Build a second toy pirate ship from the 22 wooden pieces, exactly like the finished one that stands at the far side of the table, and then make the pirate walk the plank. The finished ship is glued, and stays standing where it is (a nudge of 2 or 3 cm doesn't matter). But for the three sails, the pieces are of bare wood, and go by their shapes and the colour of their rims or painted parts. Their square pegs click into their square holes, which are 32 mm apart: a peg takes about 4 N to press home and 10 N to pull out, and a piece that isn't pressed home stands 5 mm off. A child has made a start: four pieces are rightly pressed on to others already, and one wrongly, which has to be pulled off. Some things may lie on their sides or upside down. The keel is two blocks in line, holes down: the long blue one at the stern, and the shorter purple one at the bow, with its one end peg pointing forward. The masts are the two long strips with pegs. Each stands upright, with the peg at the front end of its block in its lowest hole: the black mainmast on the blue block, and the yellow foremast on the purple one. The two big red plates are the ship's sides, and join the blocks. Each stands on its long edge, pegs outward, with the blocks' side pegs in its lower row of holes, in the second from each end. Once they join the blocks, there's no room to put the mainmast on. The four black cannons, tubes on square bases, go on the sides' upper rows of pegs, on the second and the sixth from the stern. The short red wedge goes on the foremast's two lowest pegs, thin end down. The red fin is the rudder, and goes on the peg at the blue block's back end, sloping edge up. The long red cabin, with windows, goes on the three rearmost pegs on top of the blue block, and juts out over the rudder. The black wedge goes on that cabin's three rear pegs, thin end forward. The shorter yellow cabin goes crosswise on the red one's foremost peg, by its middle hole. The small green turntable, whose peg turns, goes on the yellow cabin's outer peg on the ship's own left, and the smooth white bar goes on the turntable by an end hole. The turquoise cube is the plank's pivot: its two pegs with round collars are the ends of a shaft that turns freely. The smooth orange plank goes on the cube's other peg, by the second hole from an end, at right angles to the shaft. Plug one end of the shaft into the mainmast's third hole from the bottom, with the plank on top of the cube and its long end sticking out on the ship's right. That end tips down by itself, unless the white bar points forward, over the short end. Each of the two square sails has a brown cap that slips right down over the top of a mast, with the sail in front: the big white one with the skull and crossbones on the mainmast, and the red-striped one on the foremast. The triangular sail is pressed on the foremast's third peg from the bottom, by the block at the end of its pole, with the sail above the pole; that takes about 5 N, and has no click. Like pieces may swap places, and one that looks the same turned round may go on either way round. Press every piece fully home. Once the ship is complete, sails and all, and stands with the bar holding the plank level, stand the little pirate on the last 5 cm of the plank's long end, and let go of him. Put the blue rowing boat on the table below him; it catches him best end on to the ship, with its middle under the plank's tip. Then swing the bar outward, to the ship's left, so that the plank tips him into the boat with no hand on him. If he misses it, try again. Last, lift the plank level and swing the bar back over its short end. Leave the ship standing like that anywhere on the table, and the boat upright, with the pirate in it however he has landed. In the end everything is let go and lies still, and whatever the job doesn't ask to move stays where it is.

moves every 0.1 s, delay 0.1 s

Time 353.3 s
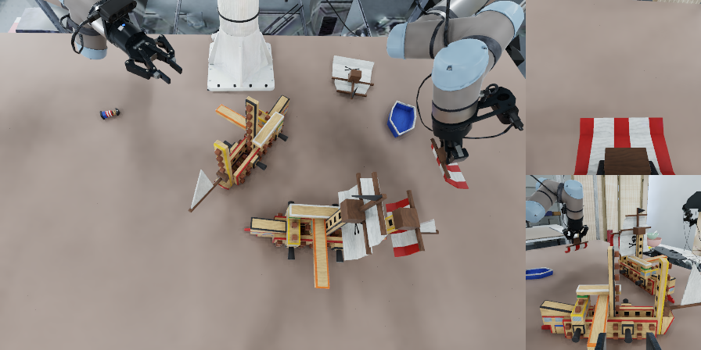C565 R447625379579534450447500415043 L626638332547588490501488401041

L394448495496478543490
L393449495496477540490
L393449495496477538490
L393450495496476535490
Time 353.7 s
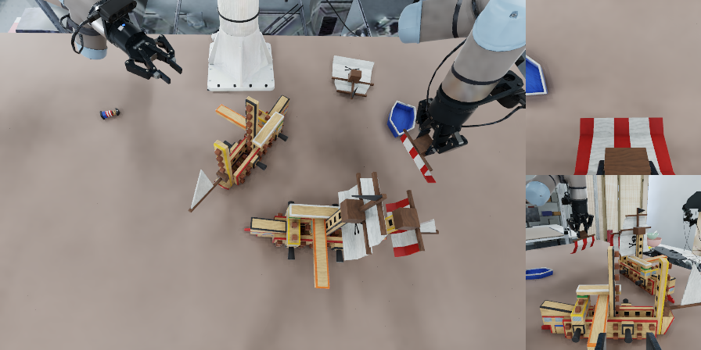C565 R447625379579534450447500415043 L601627331515599493524489404041

L393451495496476533490
L393452495495476530490
L393454495495476528490
L393455495494476525490
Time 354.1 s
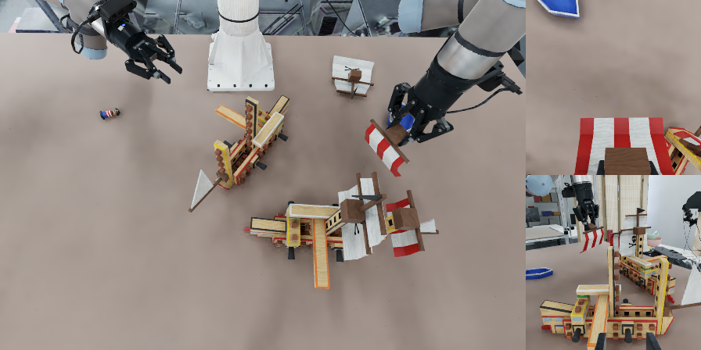C565 R447625379579534450447500415043 L578617329493599490543494410041

L392457496494476522490
L392458496493476519490
L392459495492476517490
L391461495491477515490
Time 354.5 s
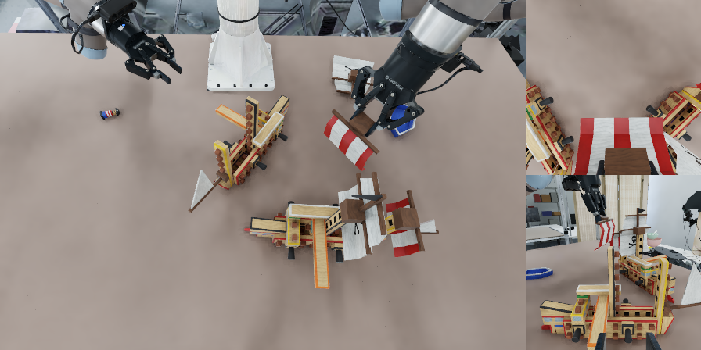C565 R447625379579534450447500415043 L553607328478596481562499421041

L391462495490478513490
L390464495489479511490
L390466495489480509490
L390471495491483507490
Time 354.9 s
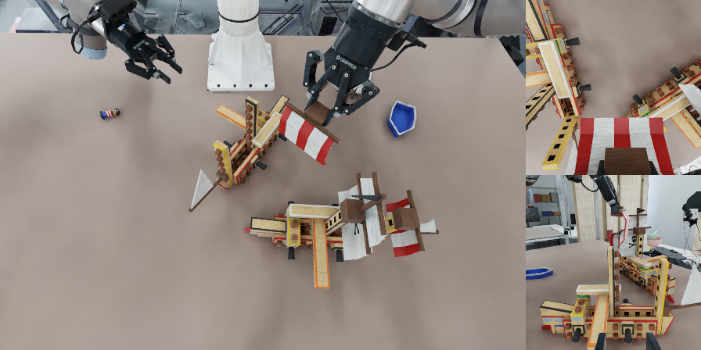C565 R447625379579534450447500415043 L523597326472590467577500436041

L389476495492487505490
L389488496495491503490
L389498496497495502490
L410518498498497501490
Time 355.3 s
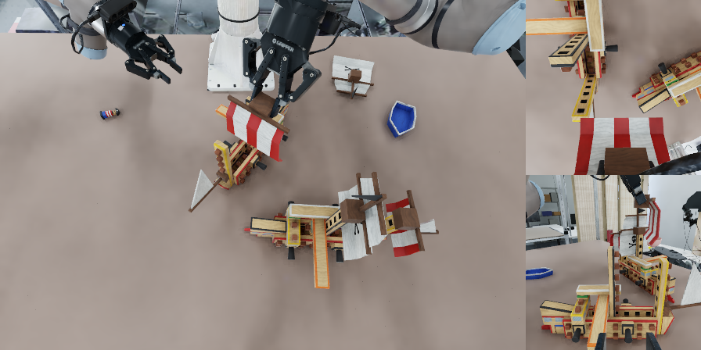C565 R447625379579534450447500415043 L500592324473587459583500444041

L430535499
L455545500
L473550500
L486552500
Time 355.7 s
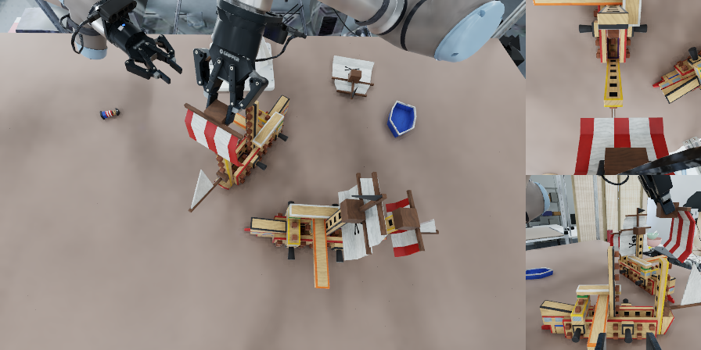C565 R447625379579534450447500415043 L482599324473587458584499446041

L493553500
L498553501
L499551501
L500538501
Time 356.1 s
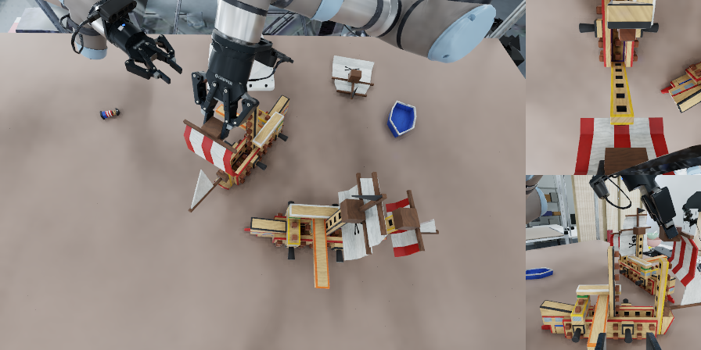C565 R447625379579534450447500415043 L479611324473587458584499446041

L500526501
L500515501
L500508501
L500504501
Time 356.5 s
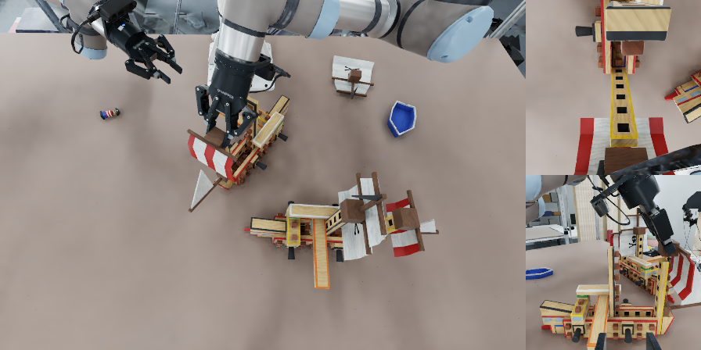C565 R447625379579534450447500415043 L479619324473587458584499446041

hold
hold
L500497500
L500497500
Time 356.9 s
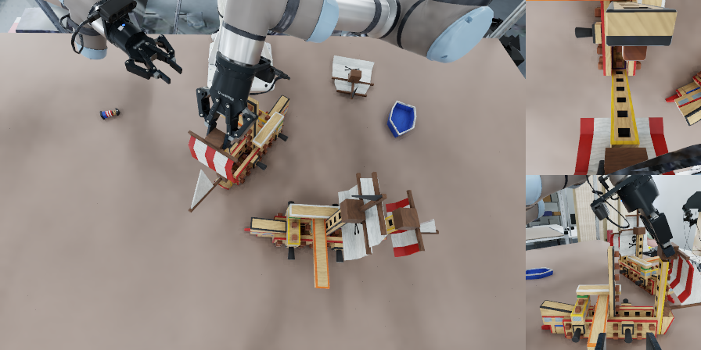C565 R447625379579534450447500415043 L479620324473587458584499446041

L500497500
L500497500
L500497499
L500498499
L499498499
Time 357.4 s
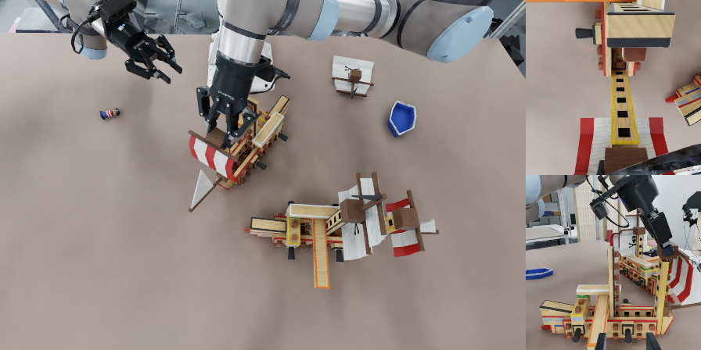C565 R447625379579534450447500415043 L479620324473587458584499446041

L499499499
hold
hold
hold
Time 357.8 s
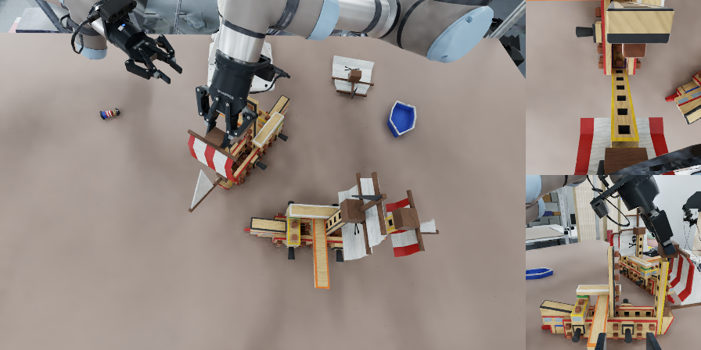C565 R447625379579534450447500415043 L479619324473587458584500446041

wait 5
L500502500
L500502500
L500503500501501500490
L501504500
L501505501
L501505500
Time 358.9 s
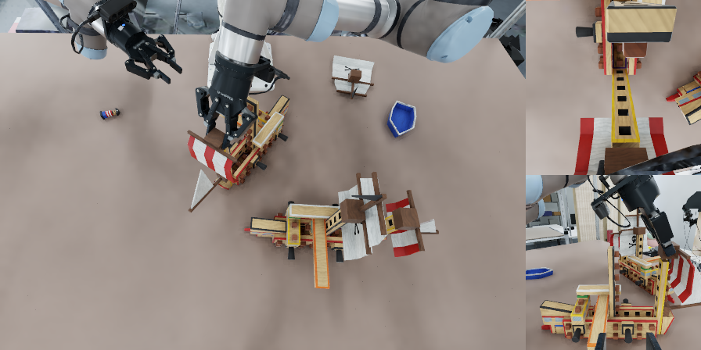C565 R447625379579534450447500415043 L479620324473587458584500445041

L501505500
L501504500
L501504500
L501505500
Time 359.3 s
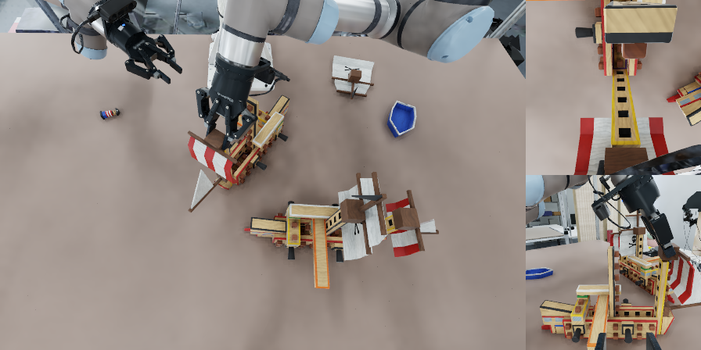C565 R447625379579534450447500415043 L479621324473587459583500445041

L501505500
L501505501
L501504501
L500504501
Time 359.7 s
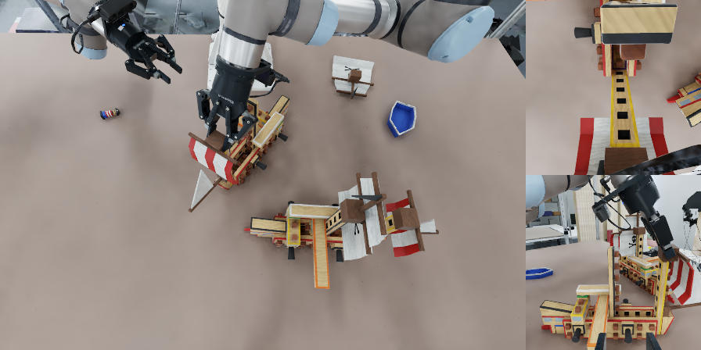C565 R447625379579534450447500415043 L479621324473587459583500445041

L500503501
L500503501
L500503501
L500503501
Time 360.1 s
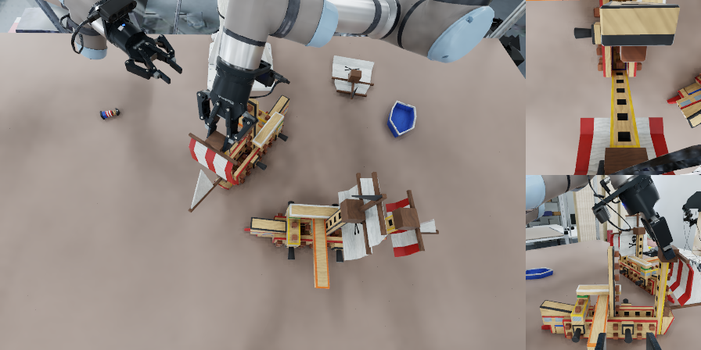C565 R447625379579534450447500415043 L479622324473587459583500445041

L500504501
L500504501
L500504500
L500504500
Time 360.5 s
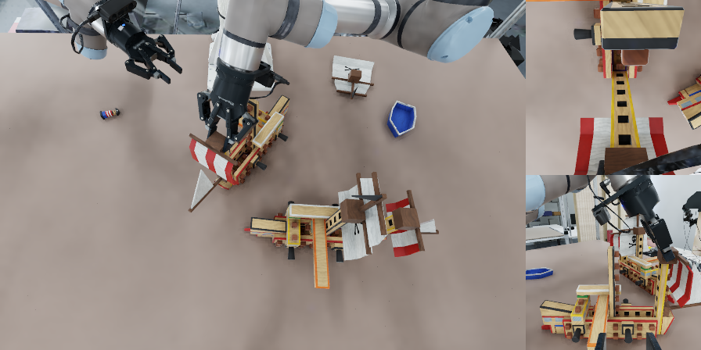C565 R447625379579534450447500415043 L479623324473587459583500445041

L500503500
L500503500
L500503500
L500503500
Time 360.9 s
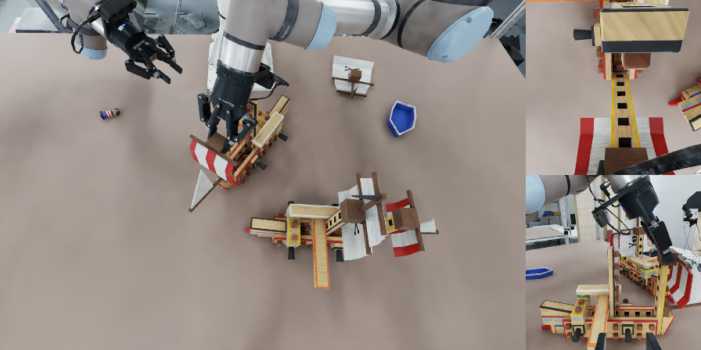C565 R447625379579534450447500415043 L479624324473587459583500445041

L500503500
L501503500
L501503500
L500503500
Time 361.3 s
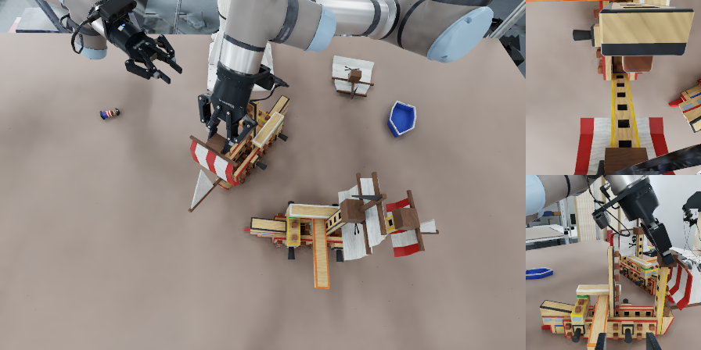C565 R447625379579534450447500415043 L479625324473587459583500445041

L500504500
L500504500
L500504500
L500503500
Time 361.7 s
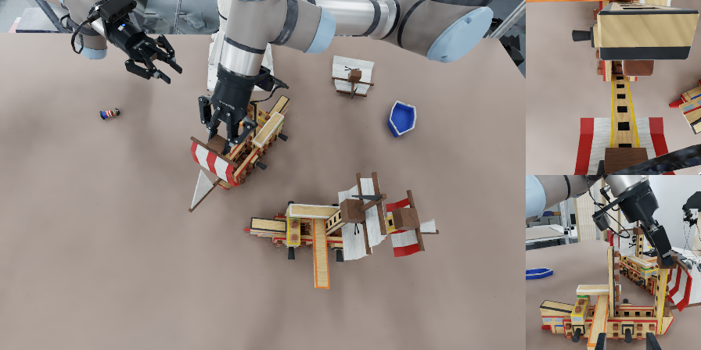C565 R447625379579534450447500415043 L479626324473587459583500445041

L500503500
L500503500
L500503500
L500503500
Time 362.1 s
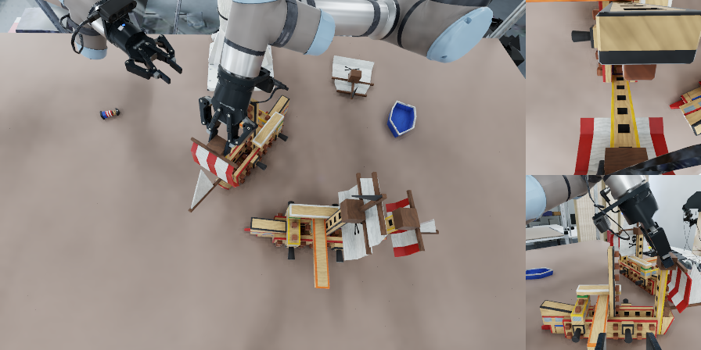C565 R447625379579534450447500415043 L479627324473587459583500445041

L500503500
L500503500
L500503500
hold
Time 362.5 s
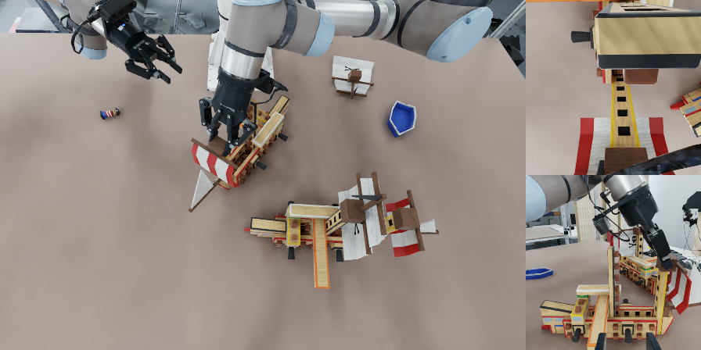C565 R447625379579534450447500415043 L479628324473587459583500445041

L500502500
L500502500
L500502500
L500502500
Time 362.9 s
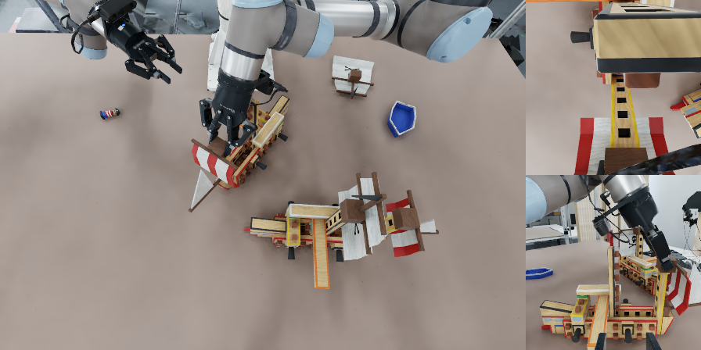C565 R447625379579534450447500415043 L479628324473587459583500445041

L500502500
L500503500
L500502500
L501502500
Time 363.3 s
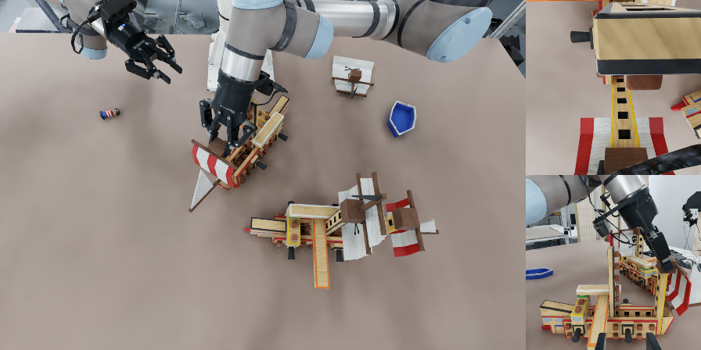C565 R447625379579534450447500415043 L479629324472587458583500445041

L500500500
hold
L500499500
L500498500
L500497500
L500497500
L500497500500500500518
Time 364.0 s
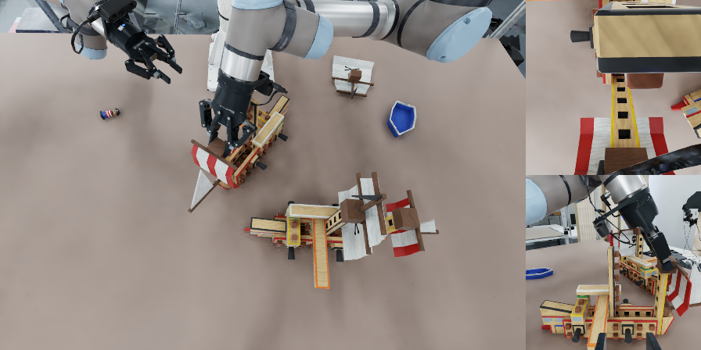C565 R447625379579534450447500415043 L479629324473587459583500445041

L500497500500500500518
L500497500500500500518
L500497499500500500518
L500498499500500500518
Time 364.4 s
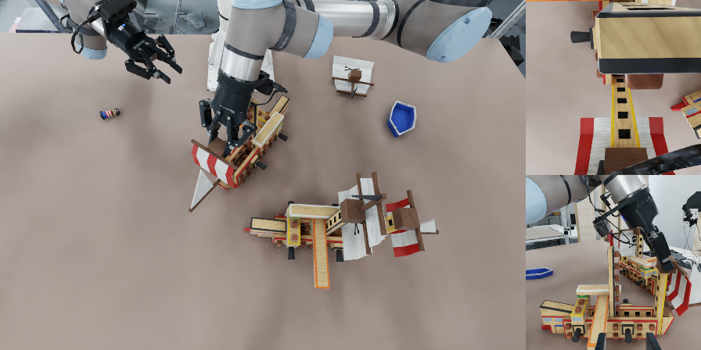C565 R447625379579534450447500415043 L479629324473587459583500445055

L500498499
L500498499
hold
hold
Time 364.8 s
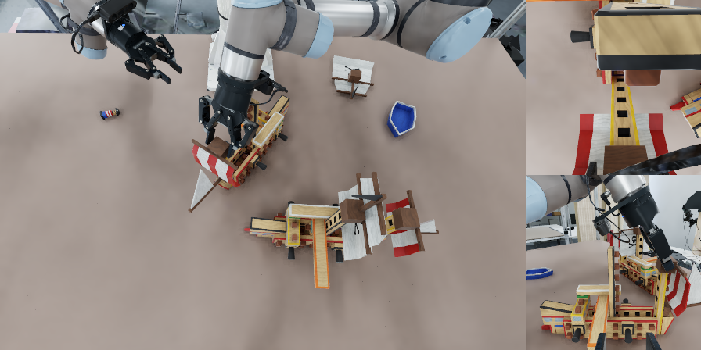C565 R447625379579534450447500415043 L479628324473587459583500445060

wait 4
L504488507
L508475513
L514461520500502499500
L519453525500505497500
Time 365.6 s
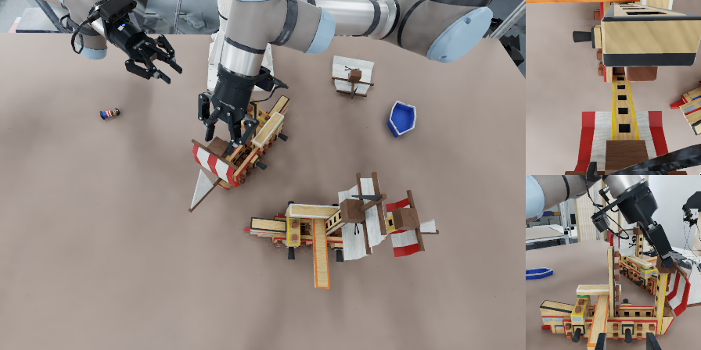C565 R447625379579534450447500415043 L479625325472587459583500445060

L532449538500514492500
L544449550500522487500
L558461562501531483500
L568474570501537480500
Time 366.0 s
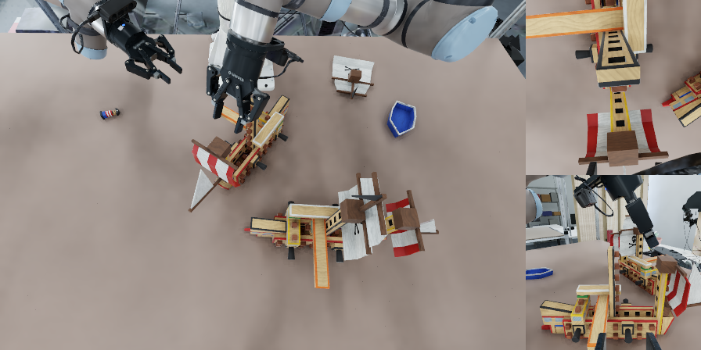C565 R447625379579534450447500415043 L486613333473588461577495437060

L575489574502543479500
L579501576503546479500
L578512576504549479500
L578519575504551480500
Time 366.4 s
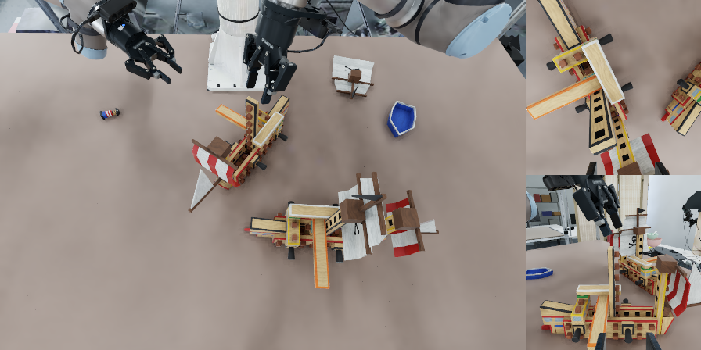C565 R447625379579534450447500415043 L505609352478594472545484412060

L576524572505552482500
L575527570506553483500
L573529568507553485500
L572531567507554486500
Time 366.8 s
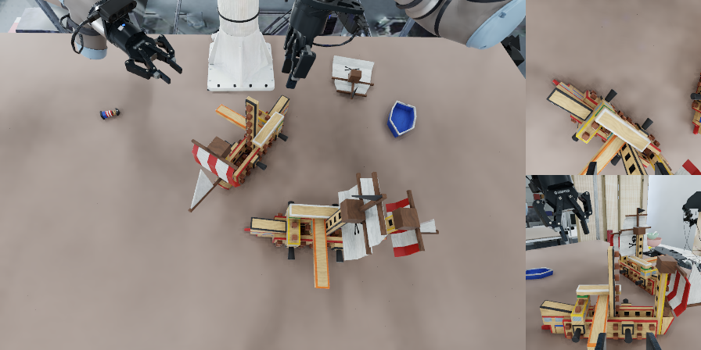C565 R447625379579534450447500415043 L524615369483597485501485401059

L571533566508554488500
L571534565509554490500
L570536564510555492500
L570536564510555494500
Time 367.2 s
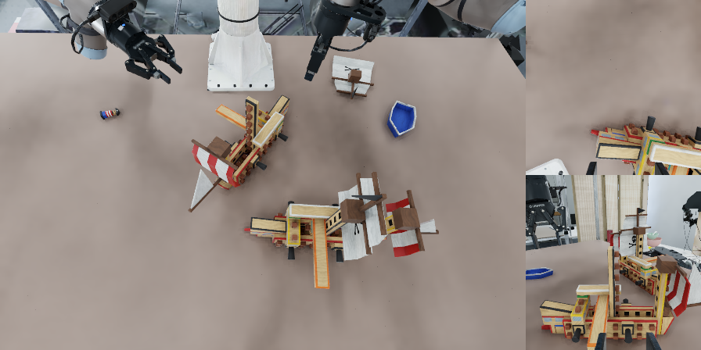C565 R447625379579534450447500415043 L541623385490599498456493410059

L570538564511555496500
L571539565512555497500
L572541566513554499500
L573542566513554500500
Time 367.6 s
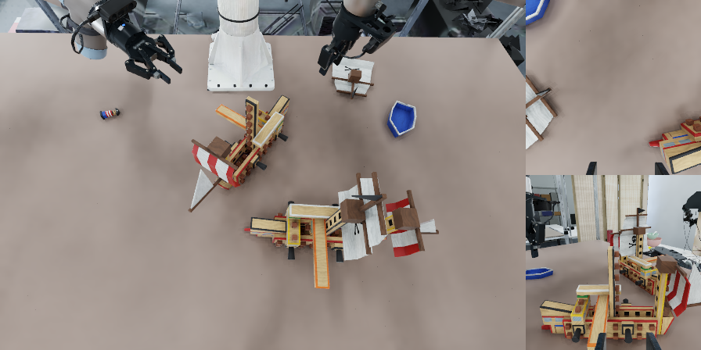C565 R447625379579534450447500415043 L555631398494599509424502435059

L575544567514553502500
L576545568515552504500
L577547568515549505500
L577547568515547506500
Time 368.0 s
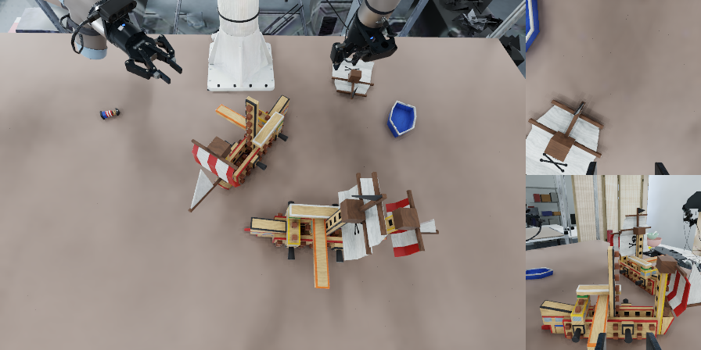C565 R447625379579534450447500415043 L575643416501597523402506480059

L568542560513539506500
L560537552511533506500
L542526536508522504500
L528517523505514502500
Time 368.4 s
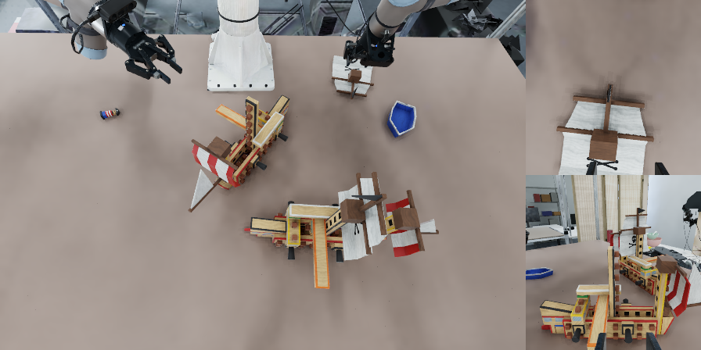C565 R447625379579534450447500415043 L591653430505595532401501512059

L516509513503507501500
L509505507501503500500
L505503504
L503502503
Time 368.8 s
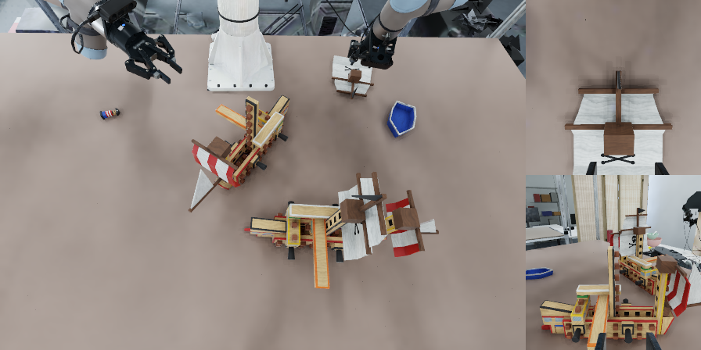C565 R447625379579534450447500415043 L594655433506594534402500518059

L502501501
hold
hold
hold
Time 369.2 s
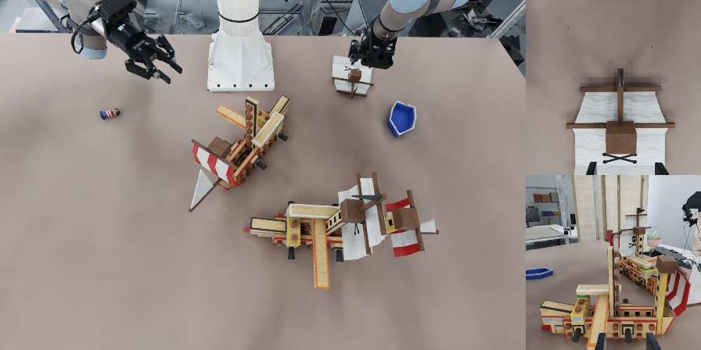C565 R447625379579534450447500415043 L595656433506594534402500518059

hold
L501514501
L502529502
L502539504
L501543505
L501541507
L501538508
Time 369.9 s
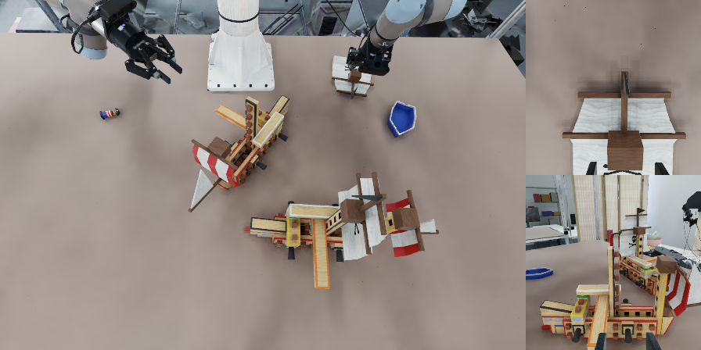C565 R447625379579534450447500415043 L596663434507594534402501518059

L500531508
L500524507
L499516505
L499510503
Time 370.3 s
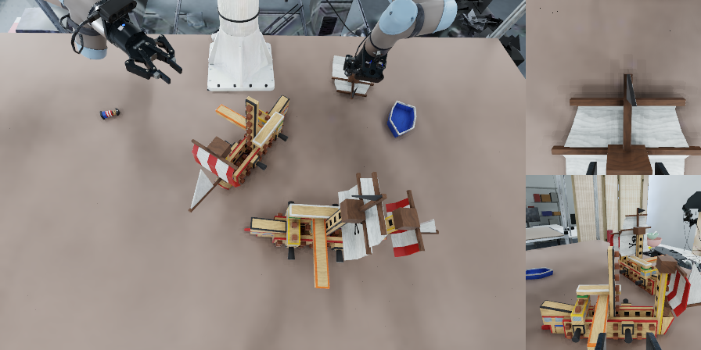C565 R447625379579534450447500415043 L596671436507594534402501518059

L498505502
L498503501
L498501501
hold
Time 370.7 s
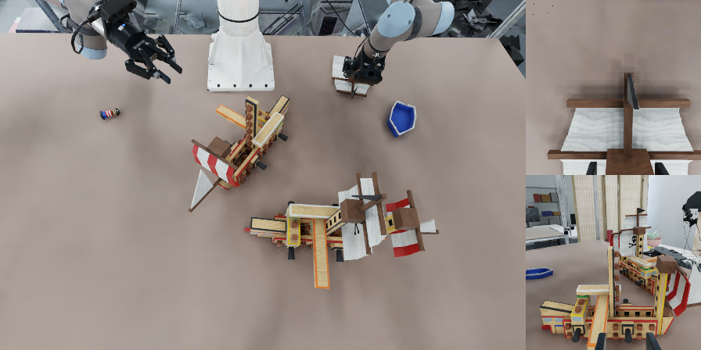C565 R447625379579534450447500415043 L596673437507594534402500518059

hold
hold
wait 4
L500500500501500500460
L500500500501500500460
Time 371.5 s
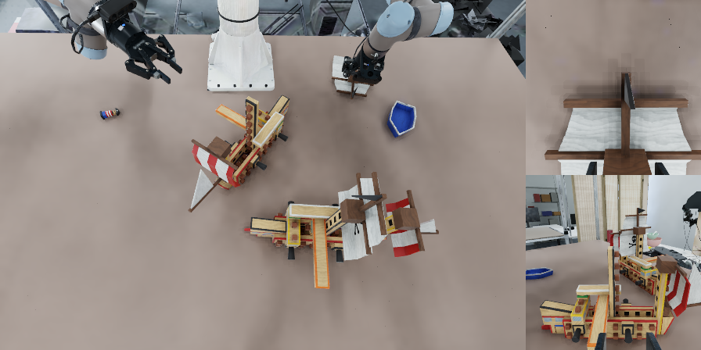C565 R447625379579534450447500415043 L596673437506594534402500518059

L500500500501500500460
hold
L501500499500500500460
L501500499500500500460
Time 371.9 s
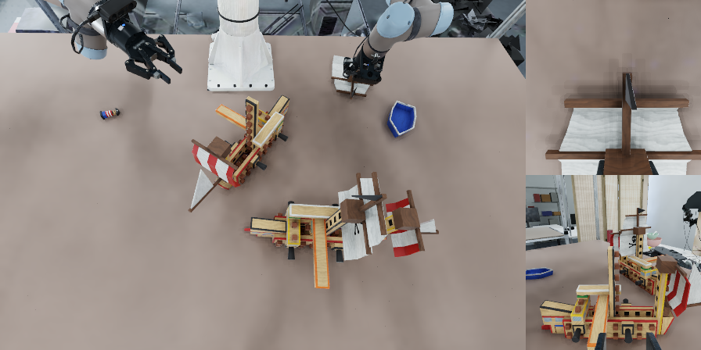C565 R447625379579534450447500415043 L596673437506594535402500518042

L501500499499500500460
L501500499499500500460
hold
hold
